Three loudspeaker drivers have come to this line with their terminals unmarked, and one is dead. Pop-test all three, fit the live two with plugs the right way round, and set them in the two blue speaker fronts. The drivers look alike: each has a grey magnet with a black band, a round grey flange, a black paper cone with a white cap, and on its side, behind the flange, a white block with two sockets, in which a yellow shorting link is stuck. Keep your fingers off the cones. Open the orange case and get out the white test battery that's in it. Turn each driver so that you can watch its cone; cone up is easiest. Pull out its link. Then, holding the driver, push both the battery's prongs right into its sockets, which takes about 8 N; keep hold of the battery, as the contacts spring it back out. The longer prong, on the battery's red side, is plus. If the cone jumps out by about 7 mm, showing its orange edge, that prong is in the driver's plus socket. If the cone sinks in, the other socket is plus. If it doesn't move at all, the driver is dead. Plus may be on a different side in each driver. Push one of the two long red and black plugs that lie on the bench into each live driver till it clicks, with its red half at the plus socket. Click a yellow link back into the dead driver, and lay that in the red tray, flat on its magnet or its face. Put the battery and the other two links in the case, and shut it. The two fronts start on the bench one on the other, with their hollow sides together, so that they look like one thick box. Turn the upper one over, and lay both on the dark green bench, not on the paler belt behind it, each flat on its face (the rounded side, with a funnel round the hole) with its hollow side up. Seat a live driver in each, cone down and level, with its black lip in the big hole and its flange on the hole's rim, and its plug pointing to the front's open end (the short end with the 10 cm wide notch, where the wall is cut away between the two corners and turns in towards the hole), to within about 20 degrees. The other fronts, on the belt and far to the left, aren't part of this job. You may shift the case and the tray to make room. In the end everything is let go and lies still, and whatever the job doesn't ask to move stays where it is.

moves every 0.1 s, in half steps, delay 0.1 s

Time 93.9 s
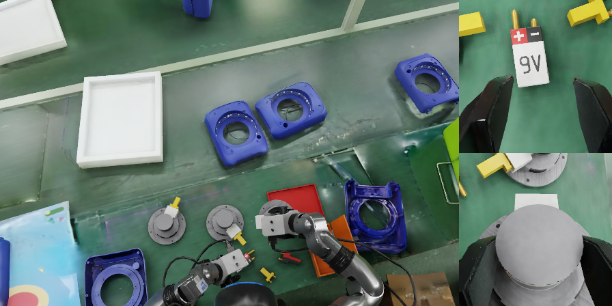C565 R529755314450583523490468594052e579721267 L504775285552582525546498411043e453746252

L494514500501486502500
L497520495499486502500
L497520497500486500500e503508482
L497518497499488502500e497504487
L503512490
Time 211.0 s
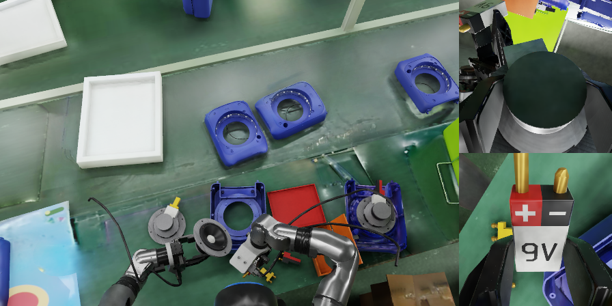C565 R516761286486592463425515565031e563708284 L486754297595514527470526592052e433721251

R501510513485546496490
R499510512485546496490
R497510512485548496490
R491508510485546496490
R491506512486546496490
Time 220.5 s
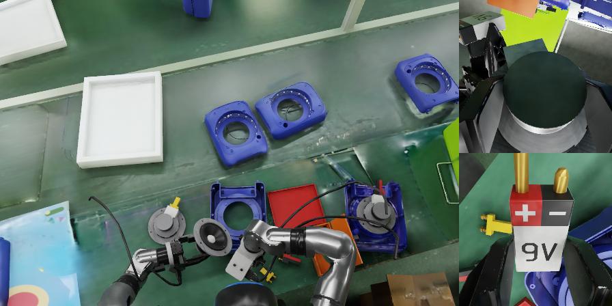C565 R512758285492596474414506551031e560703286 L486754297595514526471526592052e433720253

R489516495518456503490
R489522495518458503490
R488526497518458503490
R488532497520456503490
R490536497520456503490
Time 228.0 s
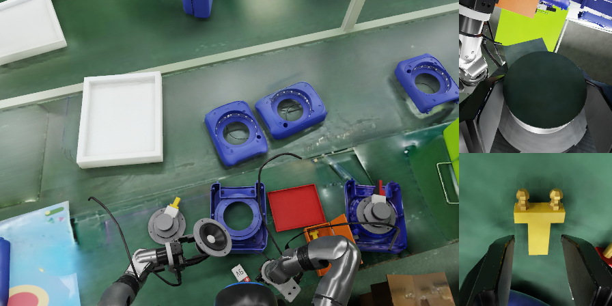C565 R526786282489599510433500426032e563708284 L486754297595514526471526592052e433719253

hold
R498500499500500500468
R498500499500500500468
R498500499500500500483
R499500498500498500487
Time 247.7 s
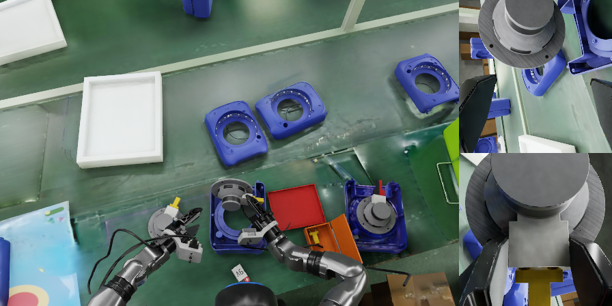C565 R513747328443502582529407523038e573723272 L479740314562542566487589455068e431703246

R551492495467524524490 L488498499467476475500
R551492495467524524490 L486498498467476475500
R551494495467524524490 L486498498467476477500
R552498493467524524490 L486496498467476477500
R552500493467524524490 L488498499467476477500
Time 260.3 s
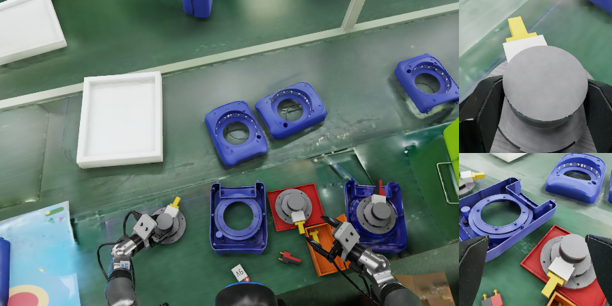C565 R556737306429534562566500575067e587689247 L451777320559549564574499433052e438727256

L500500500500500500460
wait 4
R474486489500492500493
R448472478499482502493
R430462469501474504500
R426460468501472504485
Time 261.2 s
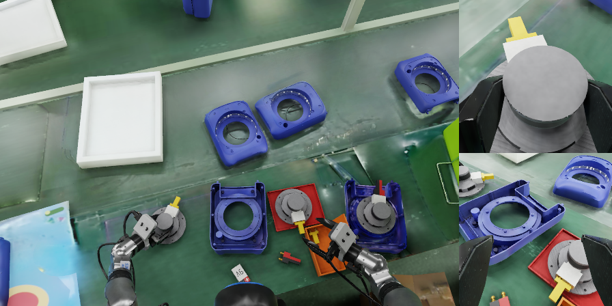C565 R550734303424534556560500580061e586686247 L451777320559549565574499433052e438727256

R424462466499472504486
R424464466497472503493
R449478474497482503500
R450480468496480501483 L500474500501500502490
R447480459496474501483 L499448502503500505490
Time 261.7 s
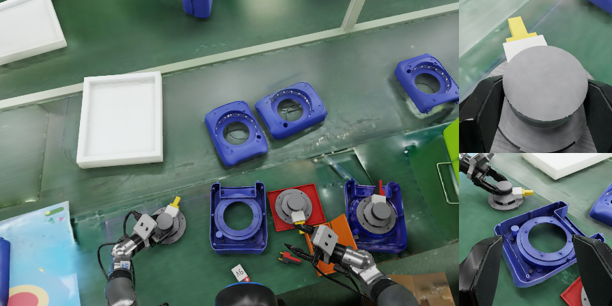C565 R536726298415532542544501590039e583681247 L450776320558549565575499433052e437725256

R445480459496472501491e499494487 L503444503
R457492449492468500500e506504487 L504458507508506517490
R467506437488462497500 L497468512515506529490
R470516426484460492500 L490466516523506539490
R462506424487458493500 L492468514524506542490
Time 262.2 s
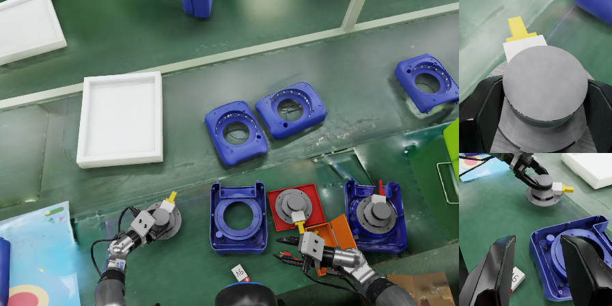C565 R527723288408533520523504597031e582679246 L449767322553552567573513433052e433718253

R473502447491470494500 L496466515529508541490
R487502472495484497500 L498464514529508541490
R498504491e508510494 L500464515531508539490
R499502496e510512492 L502462515531508539490
R502506494 L503464513532508537490
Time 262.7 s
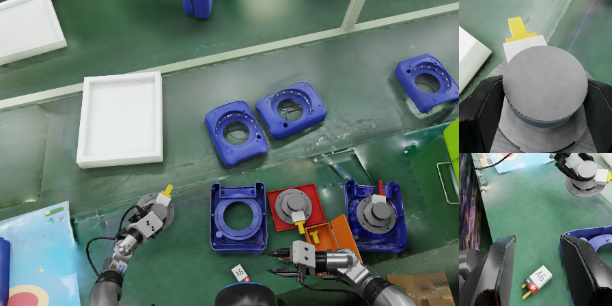C565 R523723281407536504507507600031e582679246 L447761324540552575561546435052e432712251

R502510492 L505462512532508537490
R499504496 L508462510533508538490
L510462511533510538490
L511462511536510536490
L512460509536510534490
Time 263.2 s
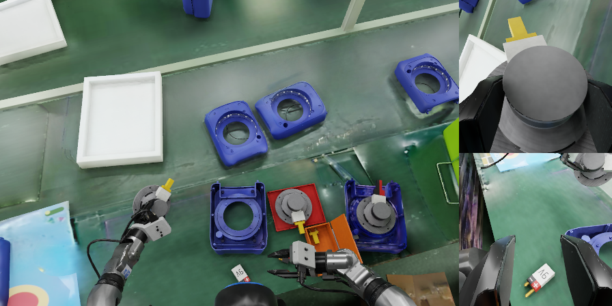C565 R523724280407537503507509599031e583680245 L448753326531543584539575447052e431709249

L514458508536510534490
L517458507536512534490
L519458507538512535490
L519458505538512535490
L520456503538514535490
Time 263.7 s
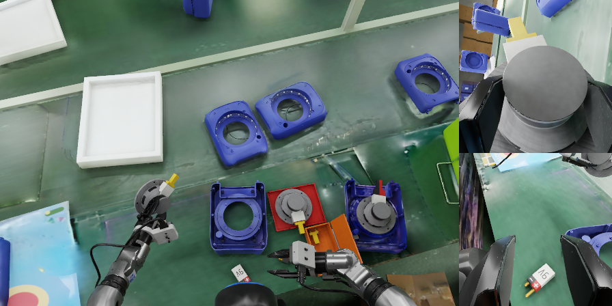C565 R523724280407537503507509599031e583681245 L452747327530529591514593465052e431708248

Re506510493 L522456502539514533490
Re508510494 L525456500539516533490
R502504499 L527456499539516533490
R505508497 L528458495539516533490
L528456495541516532490
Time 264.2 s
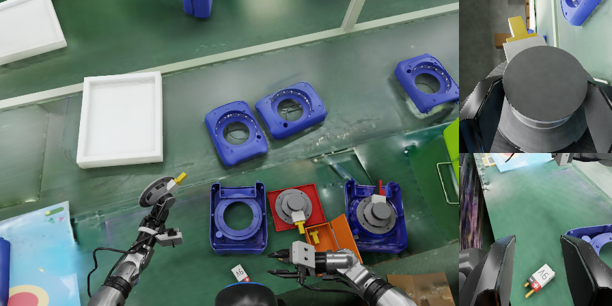C565 R523724280407537503507510599031e584682244 L457740326535514592489599489052e431708248

L529458493539518531490
L531460492539520533490
L534462488537522532490
L534460488539520531490
L537460487537522531490
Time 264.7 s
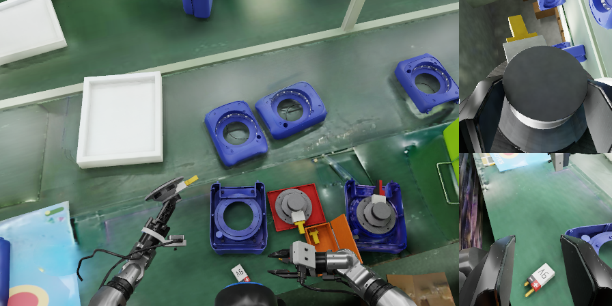C565 R523724280407537504507509599031e584682244 L462734325545502589469594514052e431708248

L537458485537522531490
L538460483537524531490
L536462481537524531490
L536464481537524531490
L534464480537524532490
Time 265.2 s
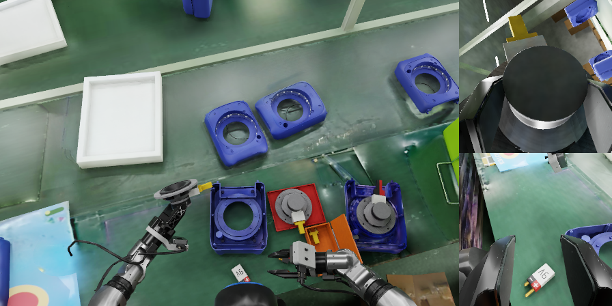C565 R523724280407537503507509599031e584682244 L470727321560493580455579541052e431707248

L535466478535524532490
L535466476535526532490
L535466476535526532490
L534466474535526532490
L534470474533526531490
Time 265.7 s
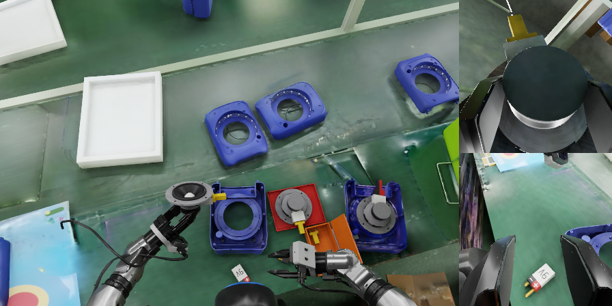C565 R523724280407537503507509599031e584682244 L477722316575493565449556565052e431705248

L534472474531526531490
L534474472531528533490
Re505508495 L532476471531528533490
Re505508495 L531478469529528532490
R501504498 L531478469528526534490
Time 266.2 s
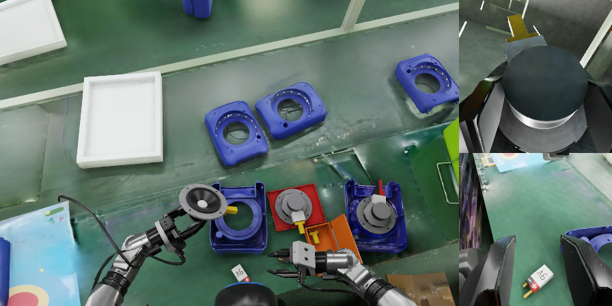C565 R523723280407536504507507600031e584682244 L484718311587501549453530583052e431703248

R502508499 L531480469526526534490
L531482467526528534490
L529486468526528536490
L527486468526526536490
L525488469526524536490
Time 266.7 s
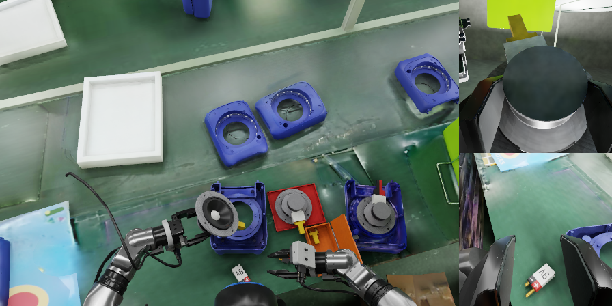C565 R523724280407537503507509599031e585683244 L491715303593520531468502595052e431700247

L525490469524524535490
L532490457520522532490
L539492448516518527490
L532494459510512515490
L526498465509506506490
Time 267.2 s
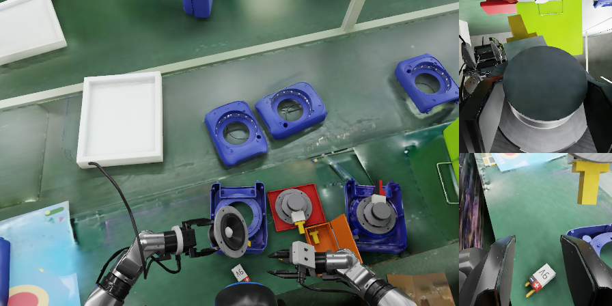C565 R523724280407537503507509599031e585683244 L497714294591537520485486598052e431698246

L521500466506502502490
L522498462
L523498469
L519498476
L515498481
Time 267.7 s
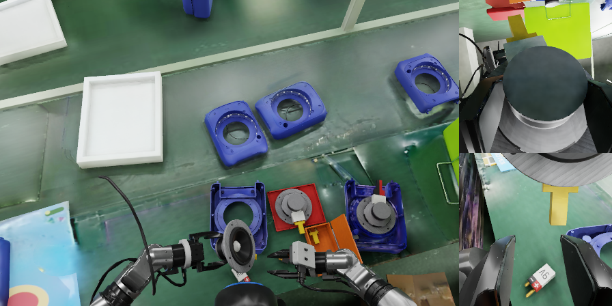C565 R523724280407537503507509599031e585683244 L501715287590538520485484598052e431696242

L512498485
L512496485
L510496486
L510496486
L509496490
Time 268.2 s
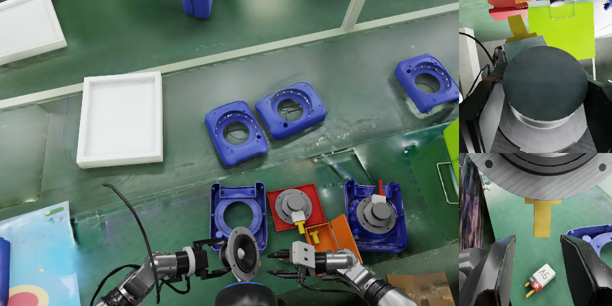C565 R523724280407537503507509599031e585683244 L503716283590539520485484598052e431696240

L507496496
L504494499
L503494503
L504494501
L501494502
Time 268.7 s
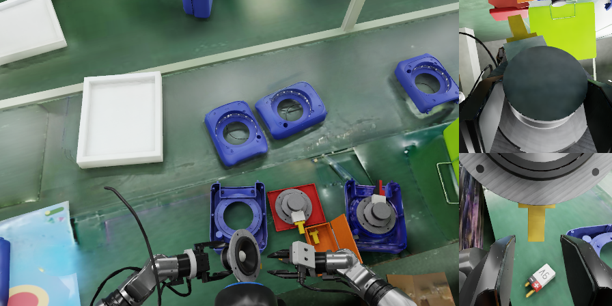C565 R523724280407537503507509599031e585683244 L503716282590538520485484598052e431696240

L501496502
hold
hold
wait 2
R492504500
R485508502
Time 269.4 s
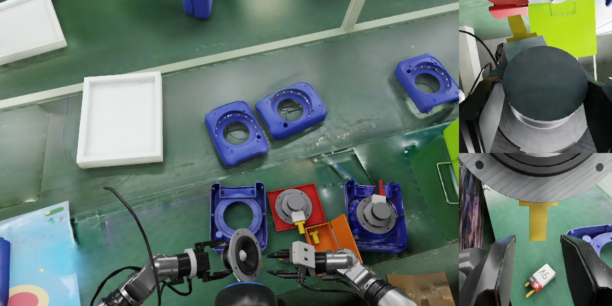C565 R523724280407537503507509599031e585684244 L503715283591537520485483597052e431696240

R481510501
R483508502
R489506501
R489504501
R487504501
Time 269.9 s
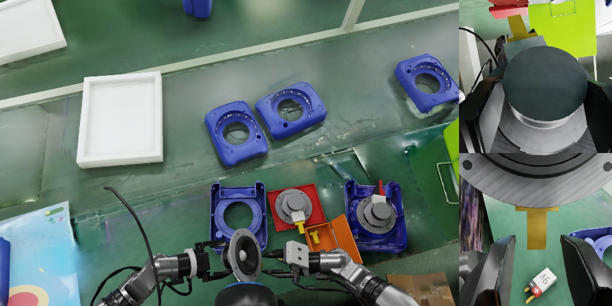C565 R520726280407537503507510599031e586686247 L503715283591537520486483597052e431696240

R484504498
R488504499
R494502498
hold
R498498499500500500469
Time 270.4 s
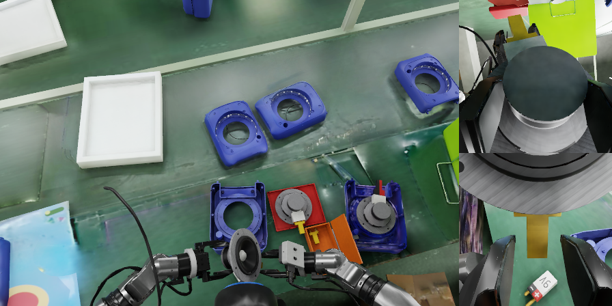C565 R518727280407537503507510599031e587688248 L503715283591537520486483597052e431696240

R498498499500500500469
R498498499500498500484
R500498500500498500488
R500498500500500500488
R500498500500500500488
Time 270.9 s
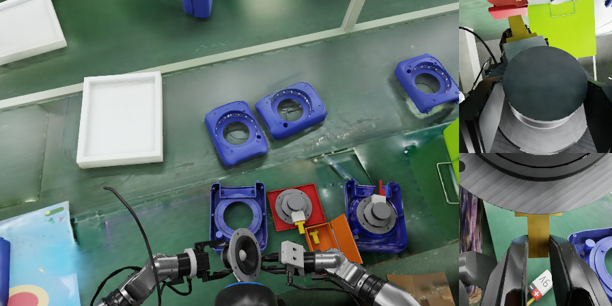C565 R518727281407537503507509599013e587688248 L503715283590537520485483597052e431696240

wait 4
R506508500 L499496502502498499490
R511516499499502498490 L499494504
R513522497497502495490 L498492506
R517526498496502493490 L498492508502496499490
R519530499494502490490 L497490510505496497490
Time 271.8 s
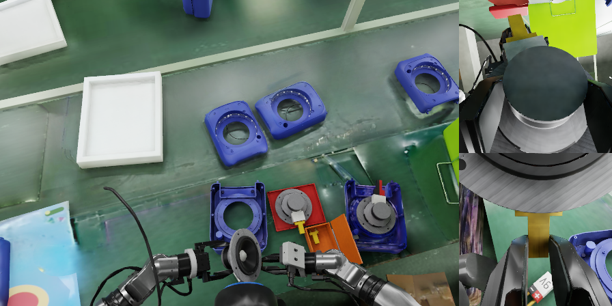C565 R518727280407536503507510599013e587688248 L504715283591537520486483597052e431696240

R519528499494502490490 L497488510507496498490
R513522499498502493490 L496490507505496497490
R515522500497502495490 L496492509504496499490
R511518499 L496494507
R506510500 L498496506
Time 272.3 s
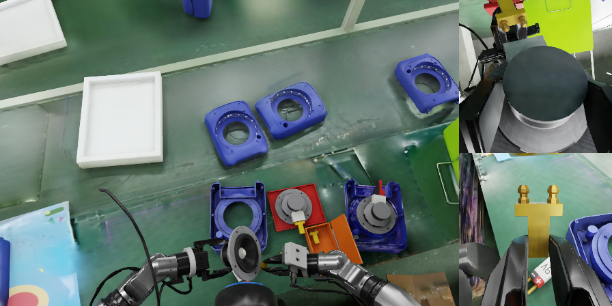C565 R521732280409540503509512599013e587689248 L503713284591535522484481597052e431696240

R502506499 L499498504
R502506499 L499498504
R502506499
R502506499
R501504498
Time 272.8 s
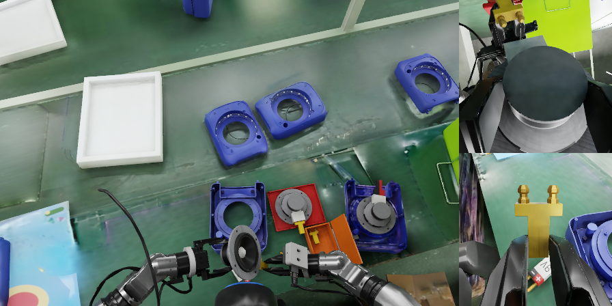C565 R521732280409541503509512599013e587689248 L503713284591535523483480597052e431696240

hold
hold
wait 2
R510512501506490493490
R521524499514478487490
R529528501520470480490
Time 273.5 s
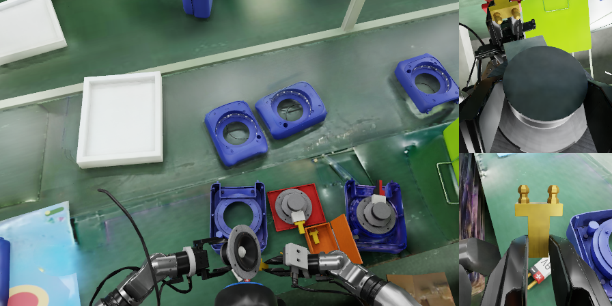C565 R523735280410543499504510599013e587690249 L503713284591535523483480596052e431696240

R531526506522466479490
R534524511523464477490
R540526515523464477490
R542524519523466477490
R543522524525466478490
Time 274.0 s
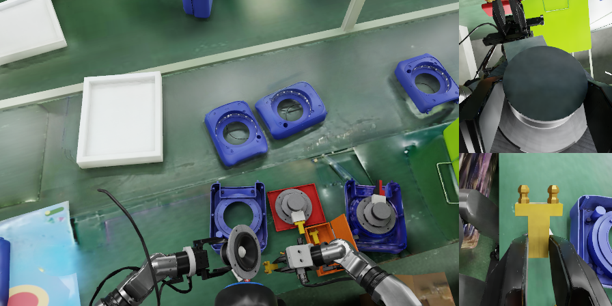C565 R530741281420558483477496597013e588695252 L503713284591535523483480596052e431696240

R547522527525466478490
R548522529525464478490
R551520532524464479490
R553518535524466479490
R554518537525466478490
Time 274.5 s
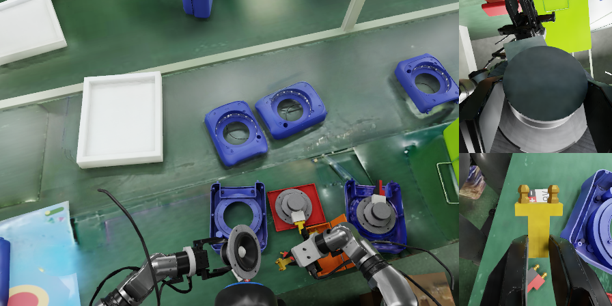C565 R539746285434571474452487587013e587700257 L503713284591535523483480596052e431696240

R554518539526466478490
R553518541526466478490
R555516541526466480490
R553516541524466479490
R553516541524466479490
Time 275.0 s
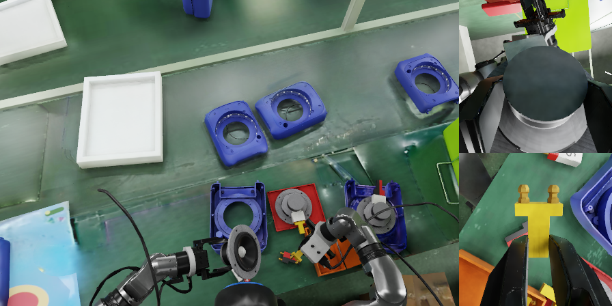C565 R550752292453584472428483568013e585706263 L503713284591535523483480596052e431696240

R553516541525466478490e478498536
R554518539525466478490e476494535
R553522535523466477490
R550524532522466479490
R547522533522466479490
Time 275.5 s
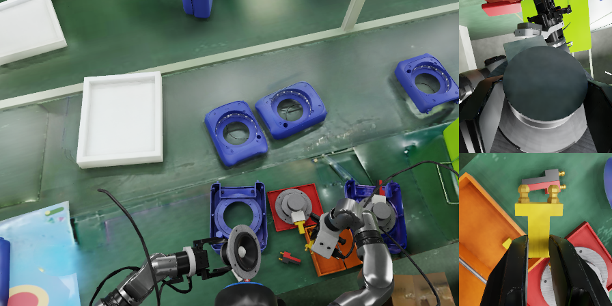C565 R560757300474594477411486543013e580708270 L503713284591535523483480596052e431696240

R545518535524466479490
R540516535524466479490
R539516533524466479490e481504518
R533518531525464478490e494496507
R536518528525464476490
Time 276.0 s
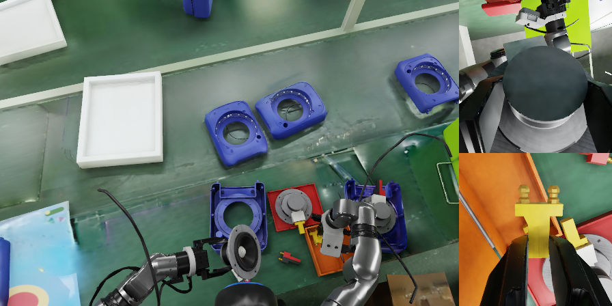C565 R568764307494599490401495515013e575712275 L503713284591535523483480596052e431696240

R524510519517474482490
R522508518517476484490
R512508518516478486490
R512508518516478486490e513494489
R503504519517482492490e513486491
